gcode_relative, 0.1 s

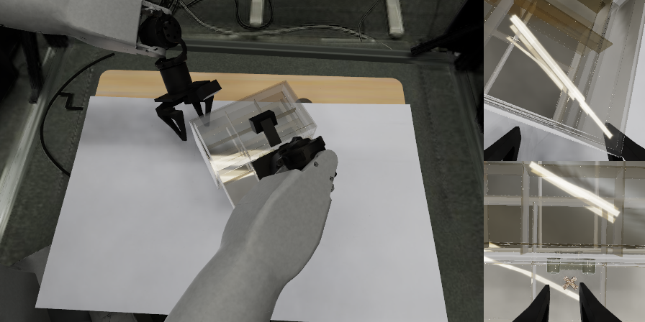R 686 -68 81, 2 41 -91, 100 -5 0, 25. L 595 109 52, -10 -67 -73, -89 -27 37, 71. Camera 508 -273 726, 19 35 -92, 86 -50 -2

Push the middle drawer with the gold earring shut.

T1 G91 G1 X6.6 Y-14.5 Z4.3 A0.7 B-2.4 C3.1 S26.5
T2 G91 G1 X0.0 Y0.0 Z0.0 A0.0 B0.0 C0.0 S71.3
